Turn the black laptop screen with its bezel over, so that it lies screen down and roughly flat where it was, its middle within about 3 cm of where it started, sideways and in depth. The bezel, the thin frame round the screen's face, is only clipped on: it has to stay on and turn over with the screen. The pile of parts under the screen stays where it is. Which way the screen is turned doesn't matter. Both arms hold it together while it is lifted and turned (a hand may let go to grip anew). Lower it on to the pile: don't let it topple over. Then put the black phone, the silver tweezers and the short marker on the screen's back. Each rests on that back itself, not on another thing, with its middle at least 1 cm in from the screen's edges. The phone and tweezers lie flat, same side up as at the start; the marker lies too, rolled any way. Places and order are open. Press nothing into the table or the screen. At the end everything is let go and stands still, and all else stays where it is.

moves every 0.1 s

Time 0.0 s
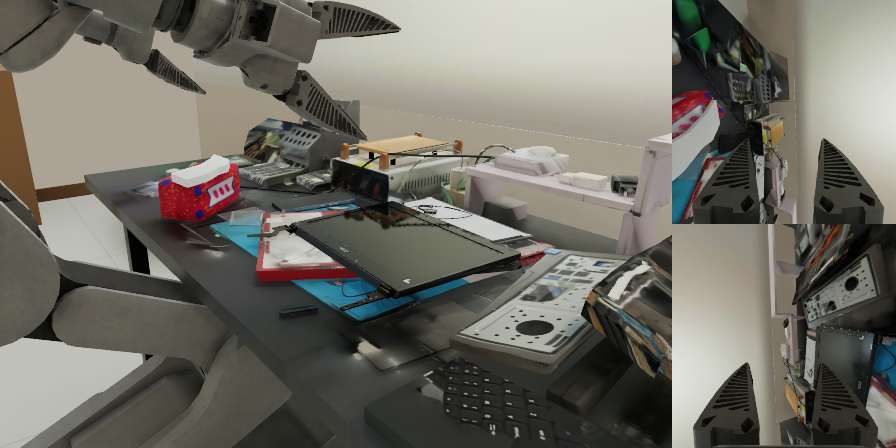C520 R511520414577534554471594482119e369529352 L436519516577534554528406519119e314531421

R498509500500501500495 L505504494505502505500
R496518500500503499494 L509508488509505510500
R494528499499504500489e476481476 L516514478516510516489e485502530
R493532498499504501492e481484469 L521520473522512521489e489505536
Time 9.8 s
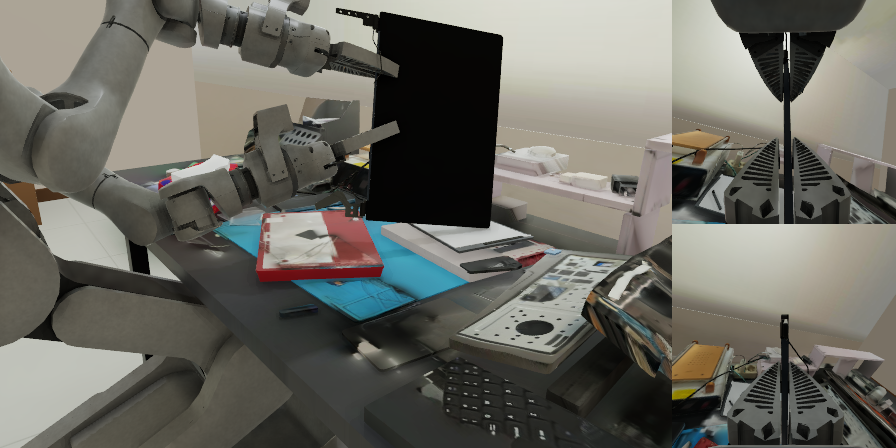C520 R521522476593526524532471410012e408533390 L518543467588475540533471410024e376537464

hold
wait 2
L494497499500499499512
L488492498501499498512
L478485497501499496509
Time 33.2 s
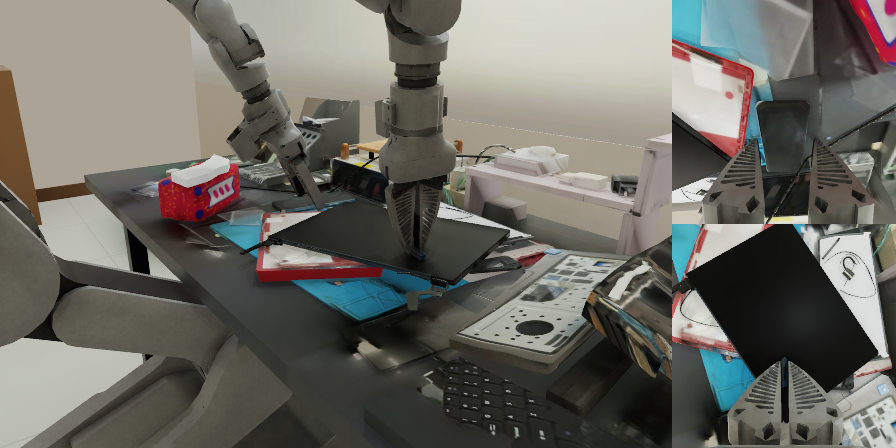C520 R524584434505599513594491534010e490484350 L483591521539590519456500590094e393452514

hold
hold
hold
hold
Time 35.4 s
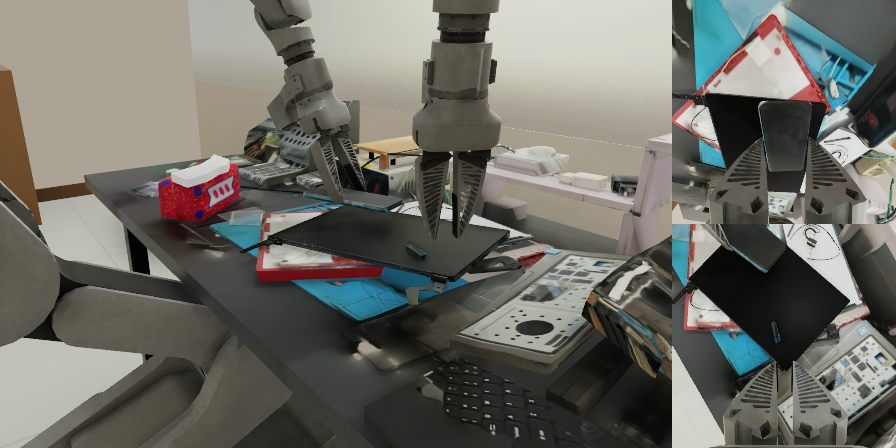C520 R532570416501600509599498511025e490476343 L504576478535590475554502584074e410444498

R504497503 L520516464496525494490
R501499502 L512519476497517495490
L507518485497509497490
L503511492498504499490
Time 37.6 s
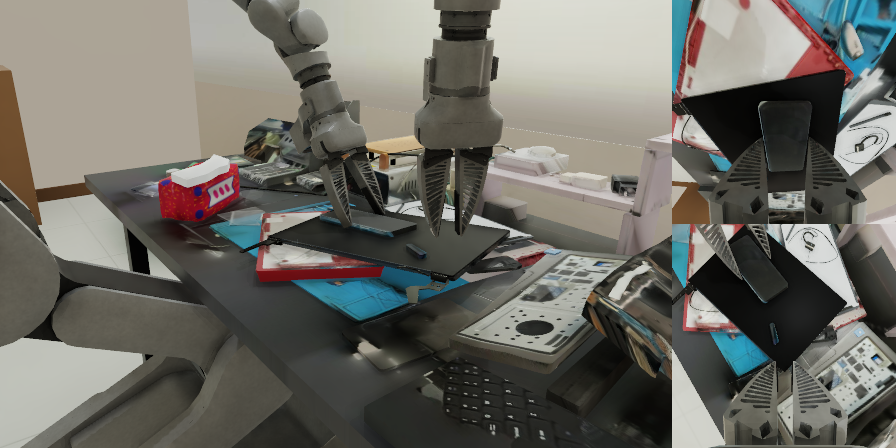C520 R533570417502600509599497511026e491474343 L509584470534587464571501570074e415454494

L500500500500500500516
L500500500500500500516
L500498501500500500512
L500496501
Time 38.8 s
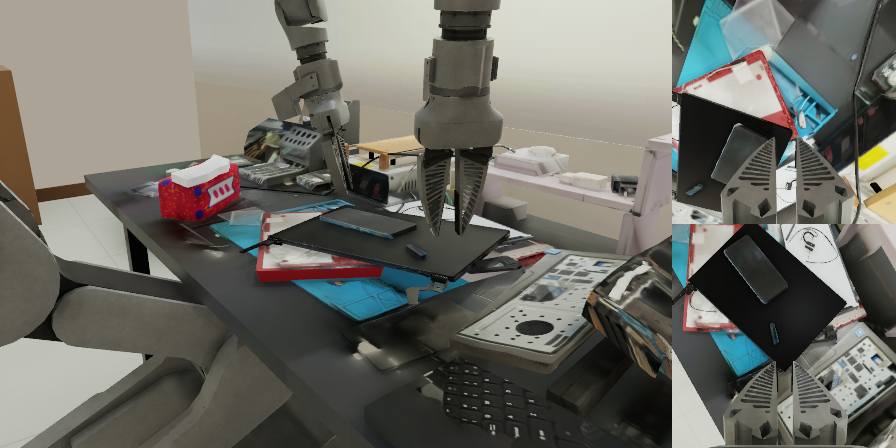C520 R533570417502600509599497511026e491474343 L500580503523597491521504598029e416450491

L486527532505481507492
L490526517504489504500
L493516506501495502500
L495507501
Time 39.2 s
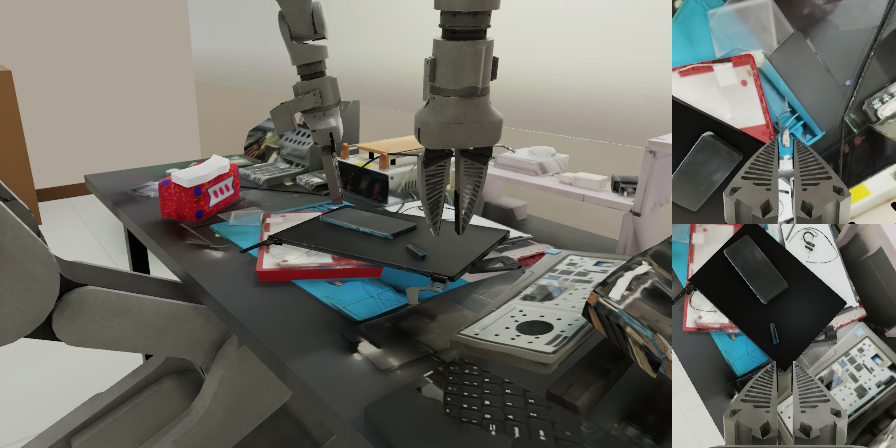C520 R533570417502600509599497511026e491474343 L497587510520598499507500600025e419457487

L497502500
L498502499
L498501499
L497501499
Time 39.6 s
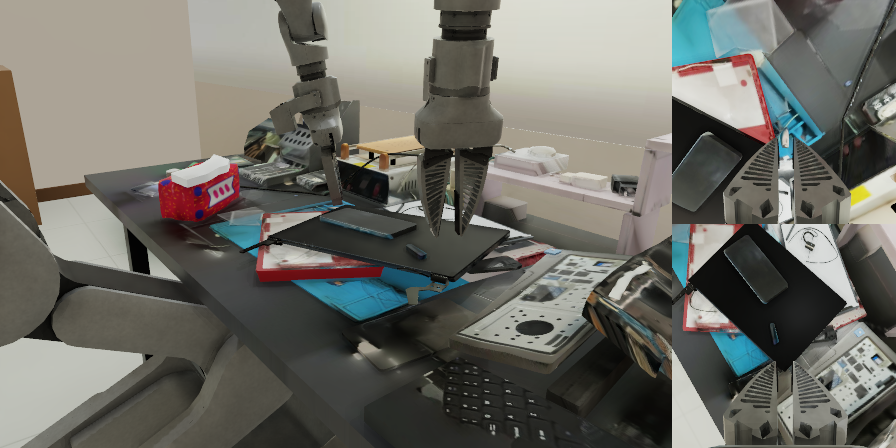C520 R533570417502600509599497511026e491474343 L497588510520598498506500600025e419457487

L498501499
hold
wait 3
L499501501500495501500
L498502503500490501500
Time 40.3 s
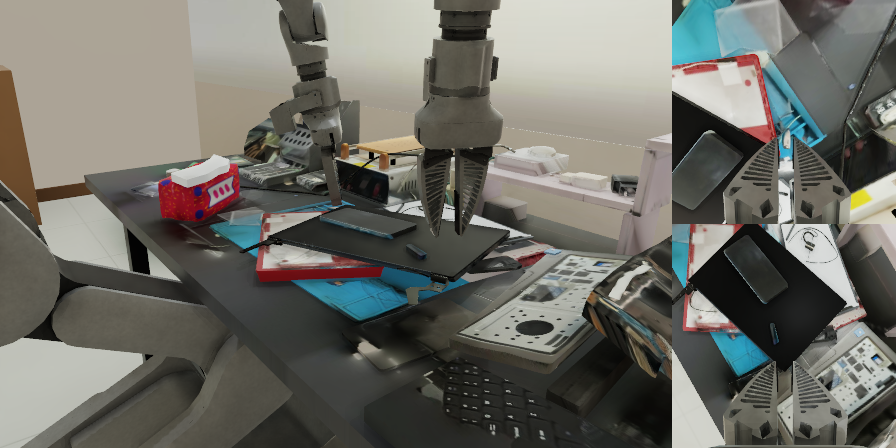C520 R533570417502600509599497511026e491474343 L497588509519598498501501600025e420458487

L497504506501489500500
L497505505501494500500
L497506505
L499506503
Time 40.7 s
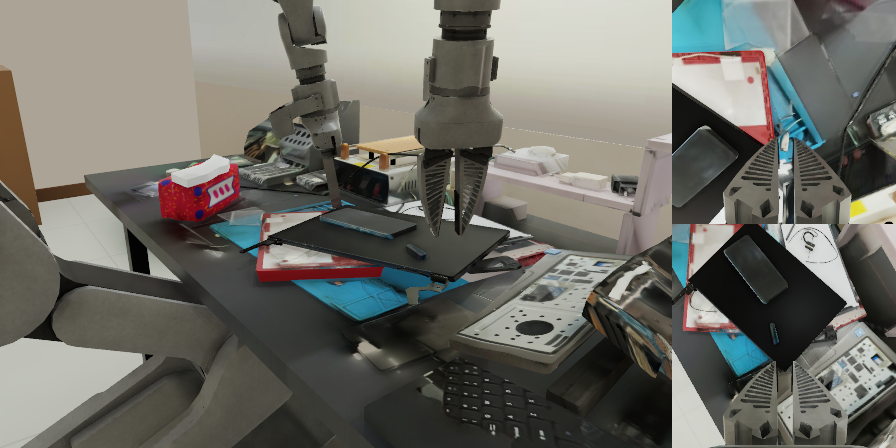C520 R533570417502600509599497511026e491474343 L496589510519598500493501600025e419459488

L499504502
L499503502
L500502503
L500503503
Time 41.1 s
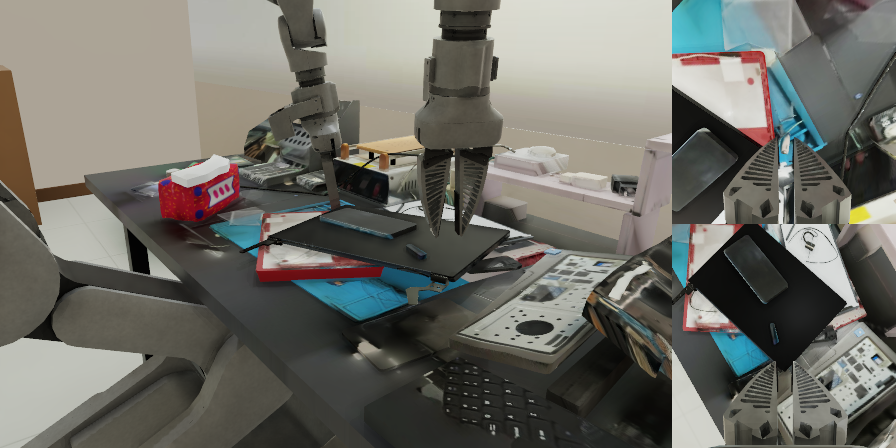C520 R533570417502600509599497511026e491474343 L496590510519598500493501600025e419460487

L501503504
L501502504
L501502503
L501503503
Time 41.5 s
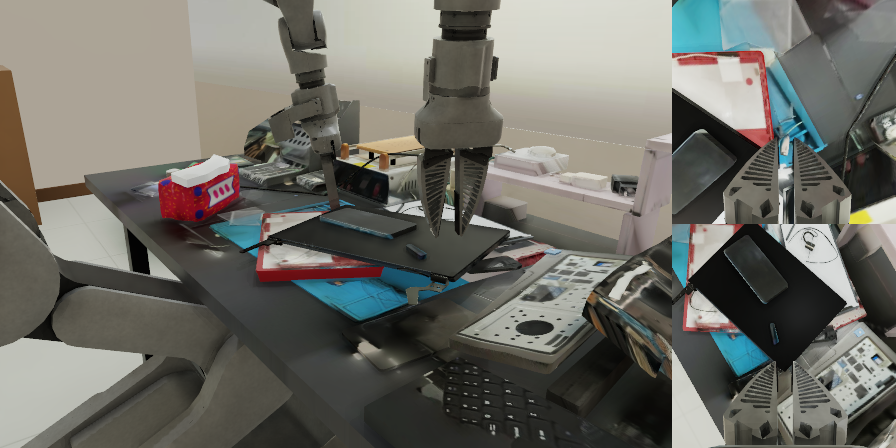C520 R533570417502600509599497511026e491474343 L496591510519598500493501600025e420460487

L501503503
L500500500500500500500
hold
L500499501
L500498501
L501498501
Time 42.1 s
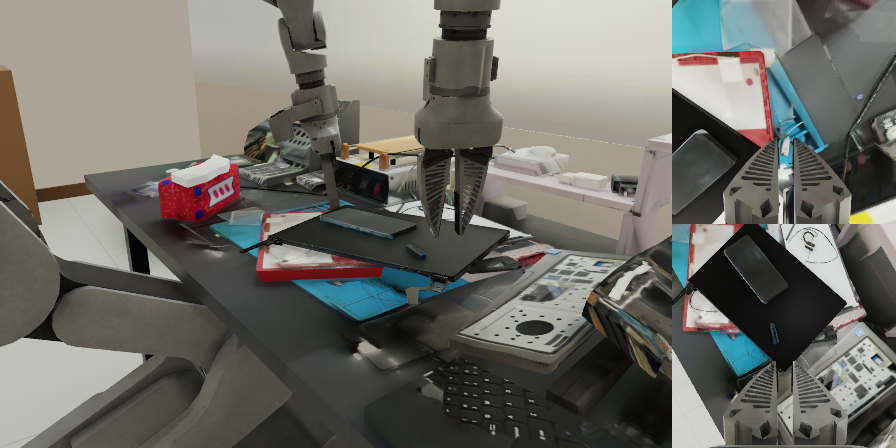C520 R533570417502600509599497511026e491474343 L496591510519598500493502600025e420461487

L501497502
L501497502
L501498502500500500484
L501498502500500500484
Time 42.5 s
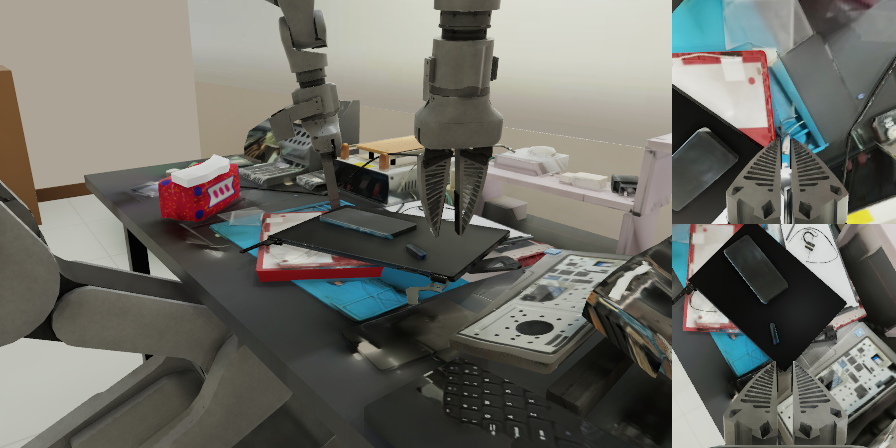C520 R533570417502600509599497511026e491474343 L496591509519598499493503600012e420461486

L500499503501500500494
L499500503
L500500504
L500500503
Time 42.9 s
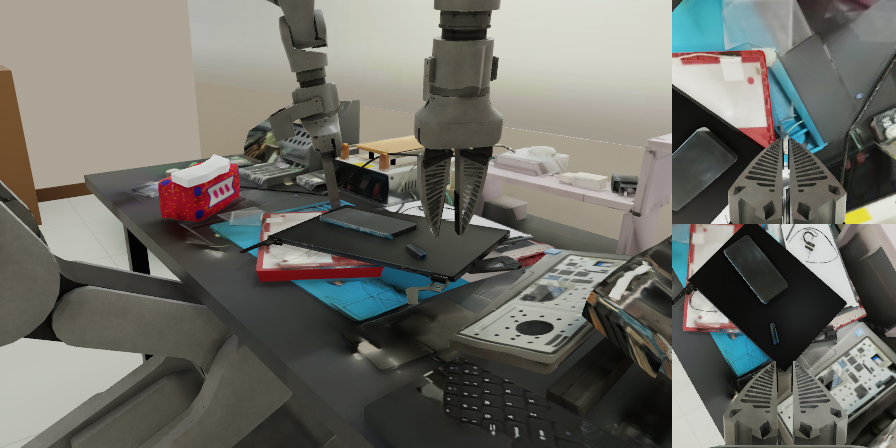C520 R533570417502600509599497511026e491474343 L496590510519598499493502600008e420460486

hold
hold
hold
hold
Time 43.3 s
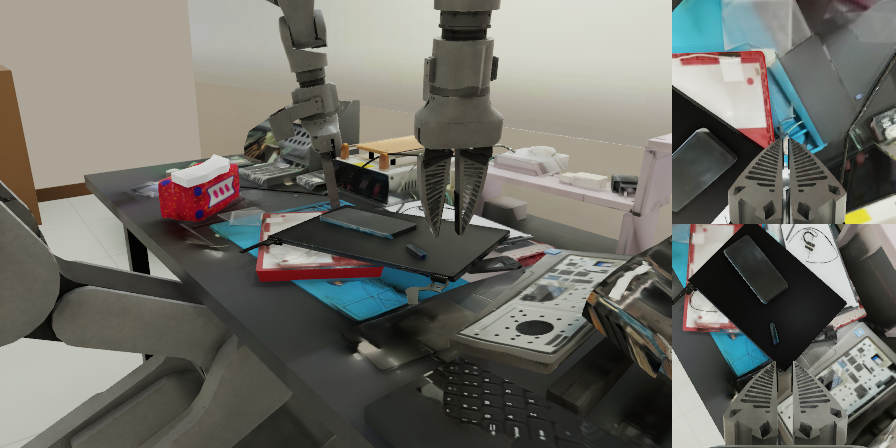C520 R533570417502600509599497511026e491474343 L496591510518598499493502600008e420460486

L501499501501500500514
L501499501501500500514
L504499500500500500507
L507500500
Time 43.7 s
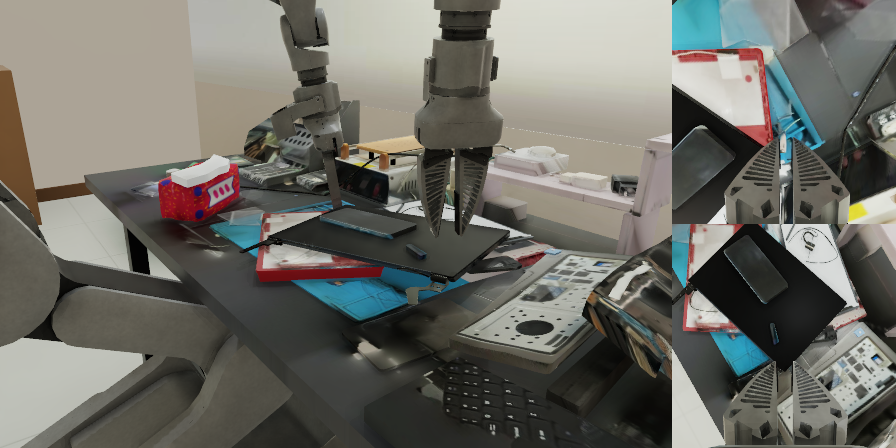C520 R533570417502600509599497511026e491474343 L497590511519598500493501600020e421461485

L504501500
L501502497
L499501498
hold
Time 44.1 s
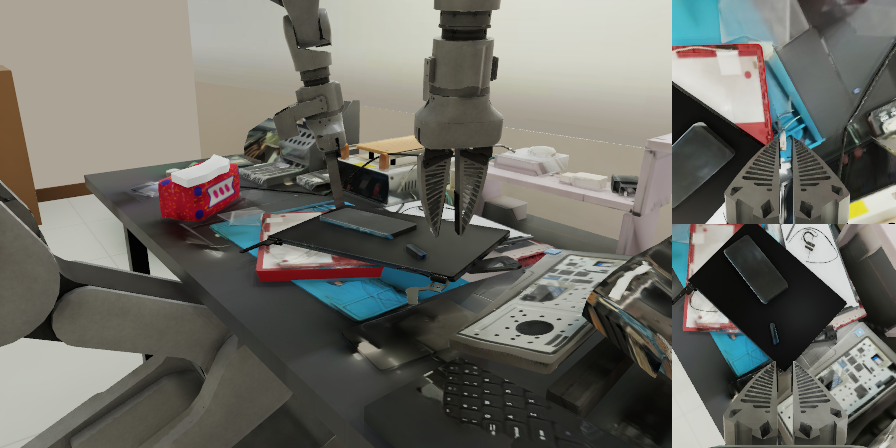C520 R533570417502600509599497511026e491474343 L498590511519598500493501600020e422463482

hold
L499501498
L500501497
L500500500
hold
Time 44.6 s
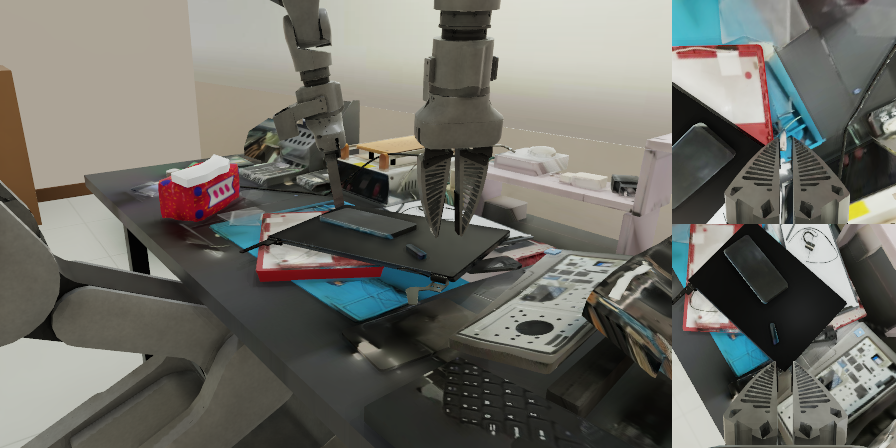C520 R533570417502600509599497511026e491474343 L498590511519598500493501600020e422463482

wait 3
L500501498
L500501496
L500501496
L500501497
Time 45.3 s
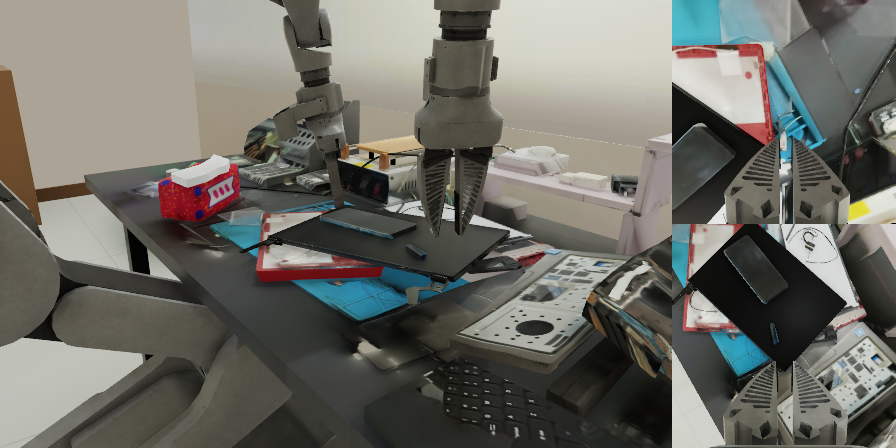C520 R533570417502600509599497511026e491474343 L498590510518598501493500600020e422463482

L500501497
L500500497
L500500497
L500500497
L500501497
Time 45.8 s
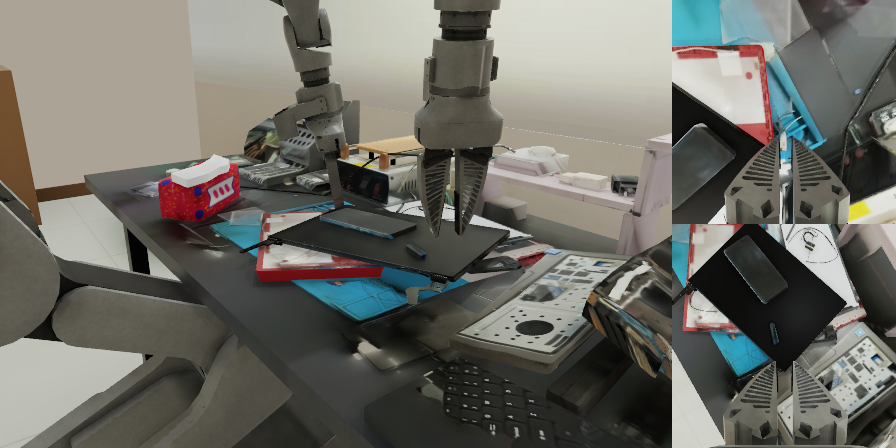C520 R533570417502600509599497511026e491474343 L498590510518598501493501600020e422462482

L501501498
L500500498
L499500499
L499499501
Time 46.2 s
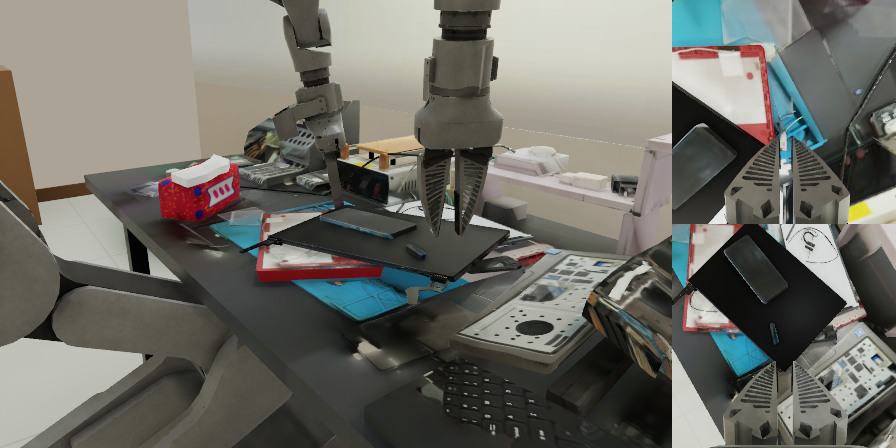C520 R533570417502600509599497511026e491474343 L498590510518598500493501600020e422462483

L498498503
L498498504
L499498506
L499498506
